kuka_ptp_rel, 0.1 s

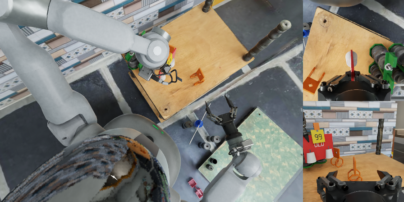R joints -64 63 39 115 19 -26 -58, 458 -100 499, 52 84 -17, 85 -53 -1, 97. L joints 85 50 -65 -126 -11 -15 58, 384 172 550, 27 2 -96, -16 99 -2, 6. Camera 128 8 1257, 16 14 -98, 67 -75 0

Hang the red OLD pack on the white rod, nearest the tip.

L: PTP_REL {A1 -0.07, A2 -0.06, A3 -0.13, A4 0.01, A5 0.01, A6 -0.09, A7 -0.15}
L: GRIP(0.0)
